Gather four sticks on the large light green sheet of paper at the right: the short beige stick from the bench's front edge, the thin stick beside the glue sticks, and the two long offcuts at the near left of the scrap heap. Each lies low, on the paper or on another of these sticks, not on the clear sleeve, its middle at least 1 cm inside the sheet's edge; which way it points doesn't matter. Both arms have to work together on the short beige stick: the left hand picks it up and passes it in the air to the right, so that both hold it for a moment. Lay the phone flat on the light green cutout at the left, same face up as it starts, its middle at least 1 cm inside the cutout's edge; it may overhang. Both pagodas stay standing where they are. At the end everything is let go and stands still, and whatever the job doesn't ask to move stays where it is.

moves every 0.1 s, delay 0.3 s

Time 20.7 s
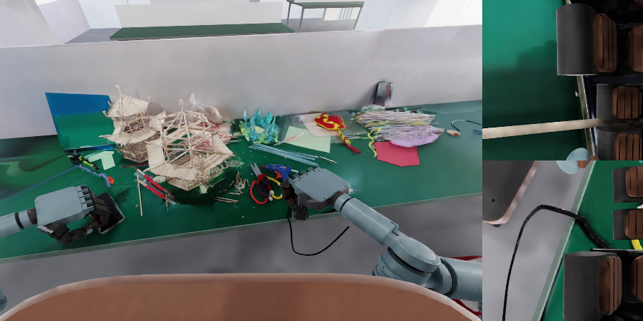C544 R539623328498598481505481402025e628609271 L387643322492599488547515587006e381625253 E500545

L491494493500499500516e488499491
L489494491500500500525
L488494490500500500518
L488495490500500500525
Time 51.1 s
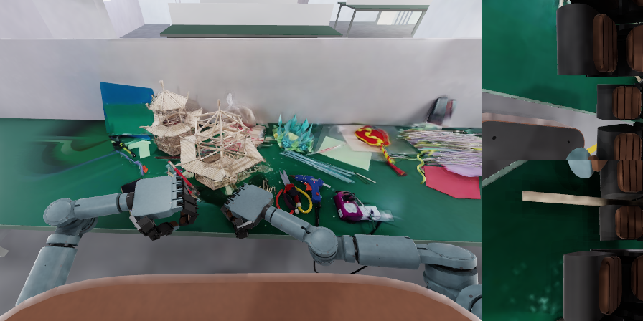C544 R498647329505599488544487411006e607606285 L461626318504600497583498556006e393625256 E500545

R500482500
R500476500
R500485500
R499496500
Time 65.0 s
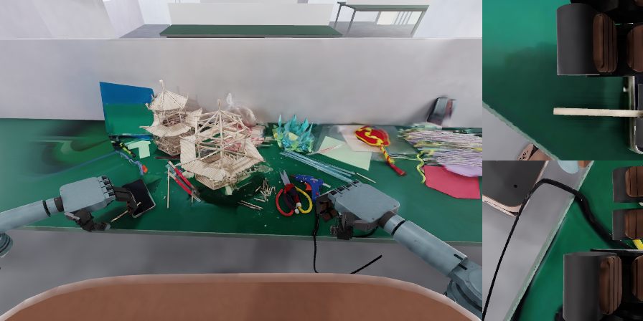C544 R563624317497598482501482402024e656585264 L401641331493599488548514586061e373622248 E500545

L499474499
L499484501
L499497501
hold
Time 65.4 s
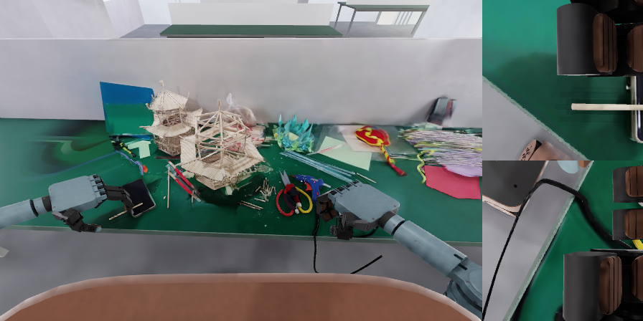C544 R563624317497598482501482402024e656585264 L398635329493599486548515586077e370621247 E500545

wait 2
L501501501502496500500
L501502503504491500500
L501505505507484501486
L502506507509478502486
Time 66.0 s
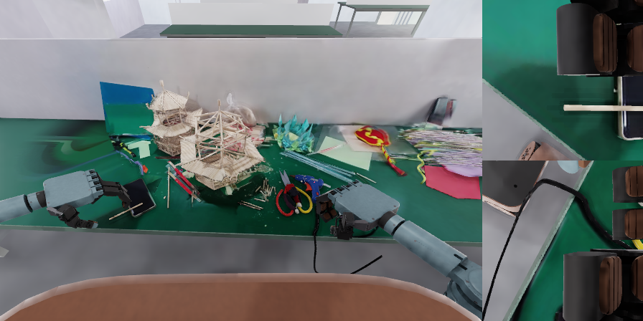C544 R563624317497598482501482402024e656585264 L398631329493599488547514587077e370621246 E500545

L503507507510474501485
L503507507511473501490
L503508507511473501485
L504507508511472501491
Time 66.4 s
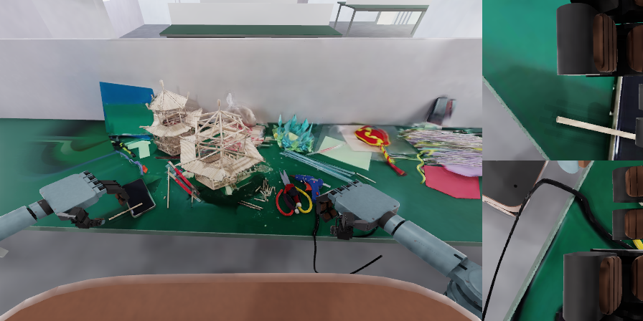C544 R563624317497598482501482402024e656585264 L398633332492600498522504598060e383626236 E500545

L505507507511473500487
L506508507511474499490
L506511506507481497489
L506514504505487496494
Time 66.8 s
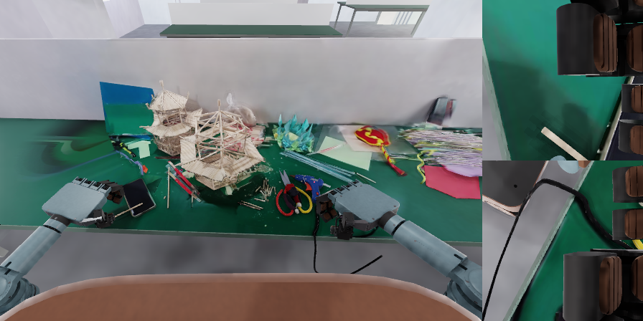C544 R563624317497598482501482402024e656585264 L398635336486599510486488598038e412629225 E500545

L502511502503493498500
L503509501501498497500
L500505500e493503494
Le492504493
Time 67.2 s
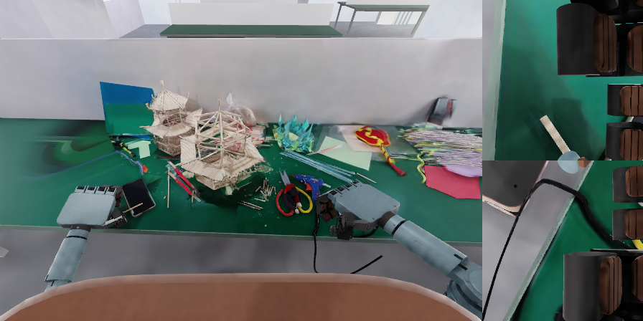C544 R563624317497598482501482402024e656585264 L399639338479596517459476588019e440619225 E500545

hold
hold
hold
hold
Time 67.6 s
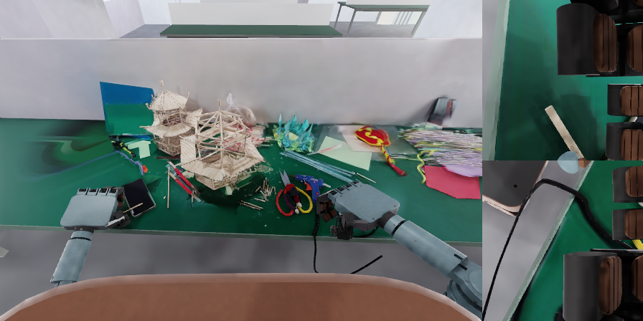C544 R563624317497598482501482402024e656585264 L400642339482597518456476587020e441619225 E500545

hold
L500502500
L500503501
L500506501
L500508500e493503495
L500508500e492504494
L501508501
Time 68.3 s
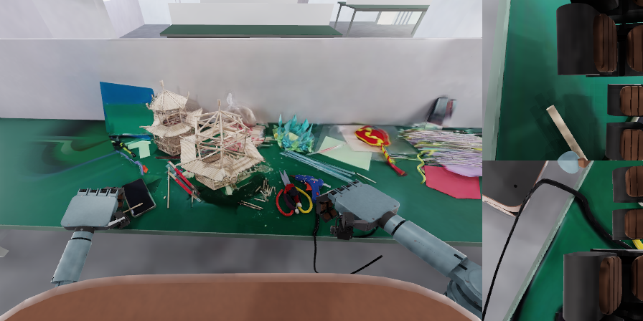C544 R563624317497598482501482402024e656585264 L400642339482597518457476587020e441619225 E500545

L501507501
L500505501
L500503500499499500495e496502496
L500501500499499500495e496502495
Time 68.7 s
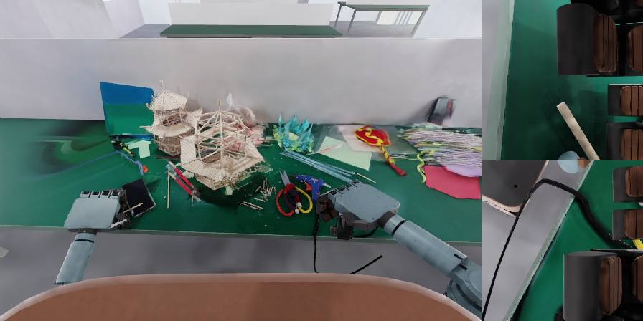C544 R563624317497598482501482402024e656585264 L400645339482597518457476587020e439619224 E500545

hold
hold
hold
hold
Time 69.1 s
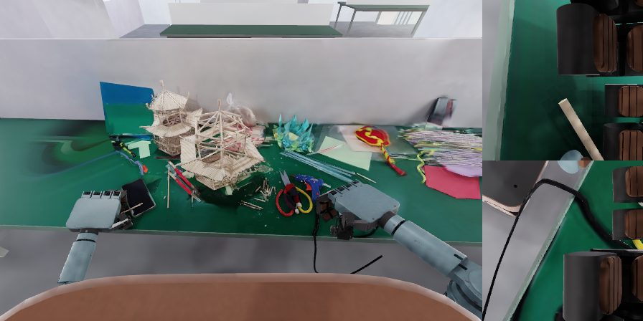C544 R563624317497598482501482402024e656585264 L400646339482597517456477587015e438620224 E500545

hold
L500500500500500500495
L500500500500500500495
L500501500500500500495
L500501500500500500495
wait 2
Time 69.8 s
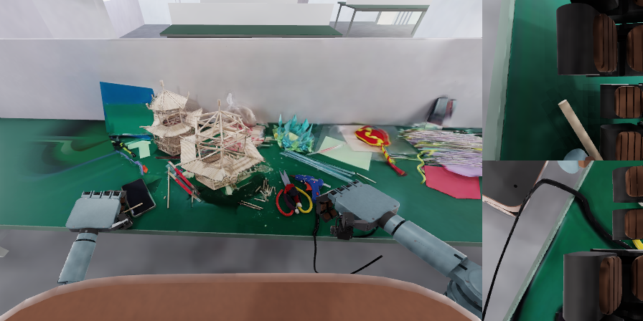C544 R563624317497598482501482402024e656585264 L400646339482597517456477587008e438620223 E500545

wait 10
L500496500
L500493499501501500500
L500490499
L500488500
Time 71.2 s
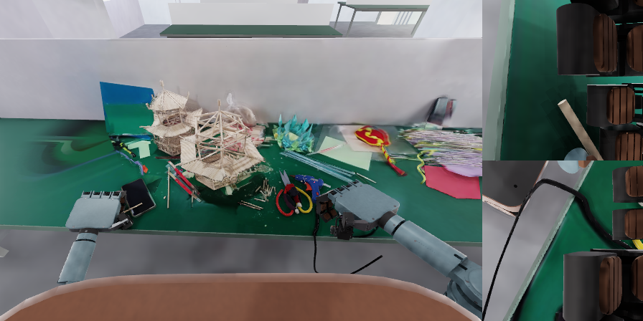C544 R563624317497598482501482402024e656585264 L400646339482597517456477587004e437620223 E500545

L500485500
L500484500
L500491500e491503494
L500498500e493502496
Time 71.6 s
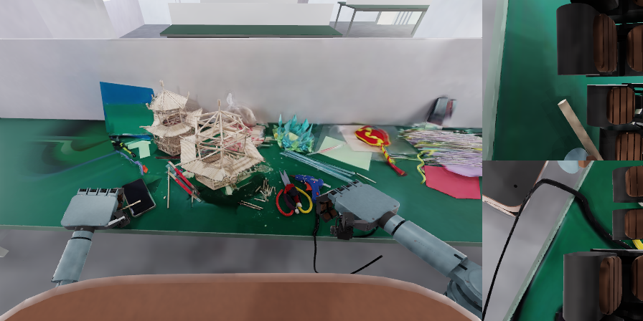C544 R563624317497598482501482402024e656585264 L400641339482597518456476587004e436620222 E500545

hold
hold
hold
R492502501500502501500 L503496499
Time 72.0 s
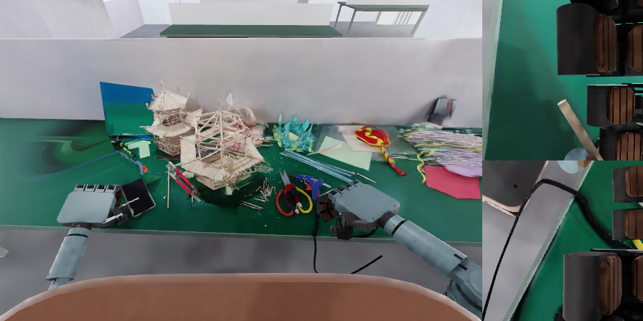C544 R563624317497598482501482402024e655585265 L400638339482597518457476587004e433621220 E500545

R484504502500504501500 L507492497
R468508504499506502500 L518488496501503501500
R456511507498508502500 L527487496502505501500
R447512506498509503500e428543528 L536492497503510500500
R444511506498510504500e424538517 L543497498504514500500e494500490
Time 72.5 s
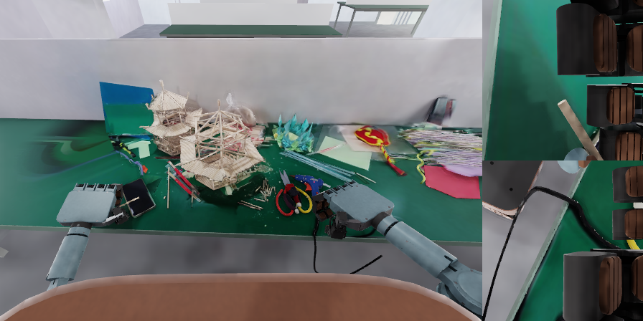C544 R558625318495598482496482402024e648591269 L402635338482597518457475587004e434620218 E500545

R445512507497510504500 L546501498504516501500
R445512508498510503500 L547502499504516501500
R448512507499510502500 L546502499504516501500
R450511506499509502500 L547502499504517500500
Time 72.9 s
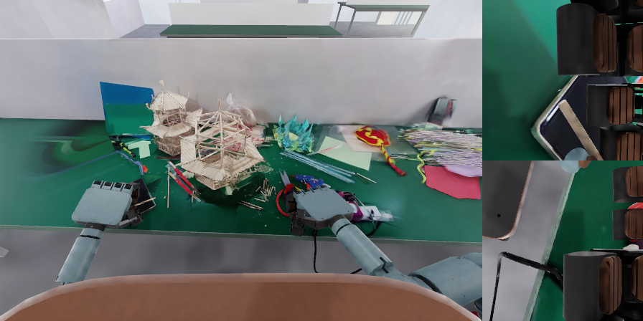C544 R541630321490598480484479404024e624605280 L416632338483595525469471591004e434619215 E500545

R464507505499507502500 L547502499505517501500
R476504503499504501500 L547502499505516501500
R489502501 L547502500504516501500
R497501500 L547501500505517501500
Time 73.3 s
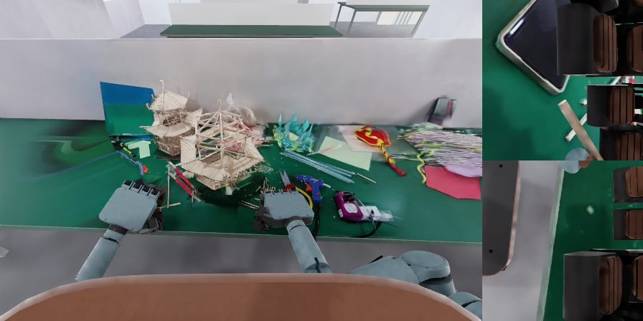C544 R518636325483597480469475408024e595609282 L438633337491593535496464593004e430621215 E500545

L546501500505517501500
L546502500504517501500
L547501500505517501500e500504525
L547501500505516501500e503502527
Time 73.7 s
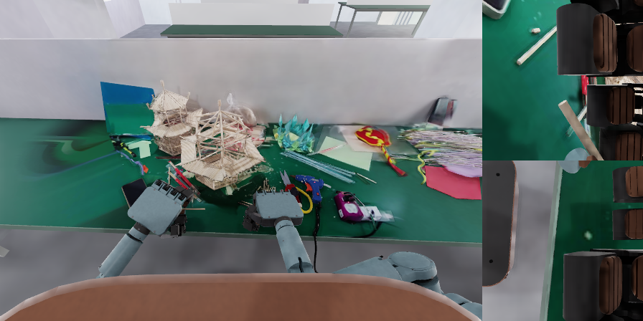C544 R514637325482596480467475409024e588609282 L459633337499590543519458589004e426623220 E500545

L544500500504515500500
L543500500504515500500
L531501501504511501500
L520500501503507501500
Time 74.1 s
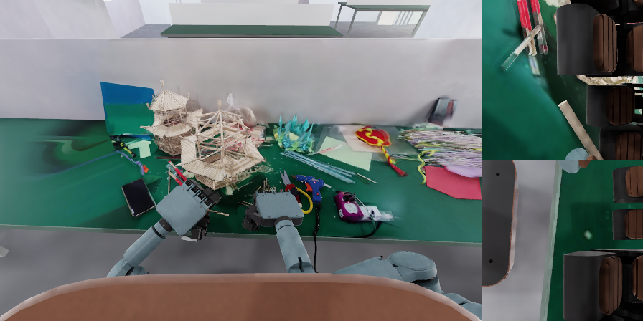C544 R514637326482596480467475409024e588609282 L479634336509587548541453578004e425625230 E500545

L510500500501504500500
L502500500
hold
hold
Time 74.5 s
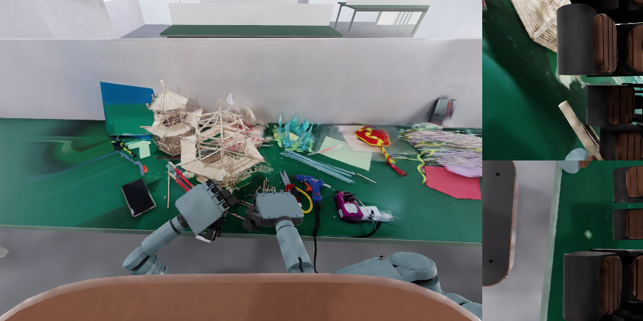C544 R514637326482596480467475409024e588609282 L490634336515585550552450569004e425625239 E500545

hold
R498500501
R495500501
R491501503
R488501504
R486501505
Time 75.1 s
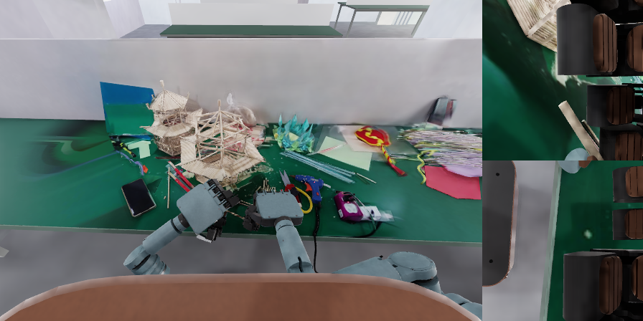C544 R514637326482596480466475409024e588609282 L491634336516585550552449568004e425625240 E500545

R485501505
R486501505
R487500505
R490500504500501501500
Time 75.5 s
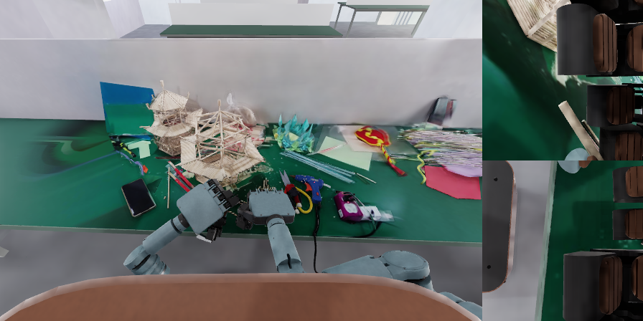C544 R509637327482596479467474409024e584608282 L491634336516585550552449568004e425625240 E500545

R493500502
R497501501
hold
hold
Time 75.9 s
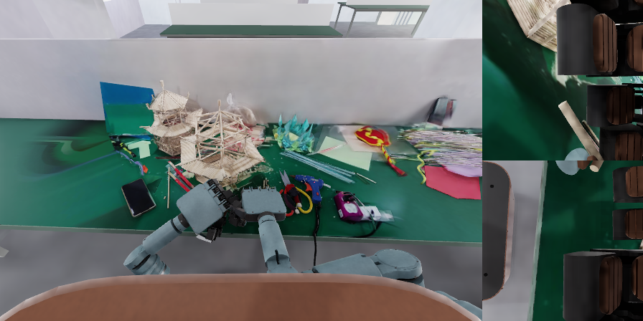C544 R504637329481596480466474410024e579607282 L491634336516585550552449568004e425625240 E500545

hold
R500500499500499499495
R500500499500499499495
R499501500500500499490
R500501500500500499491
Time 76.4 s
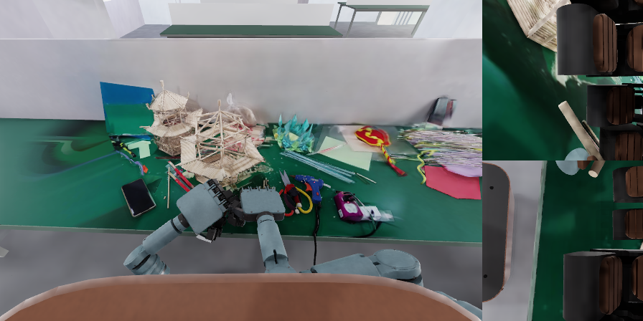C544 R503638329481596480466474410024e579606282 L491634336516585550552449568004e425625240 E500545

R500500500500500500495
R500500500500500500495
hold
hold
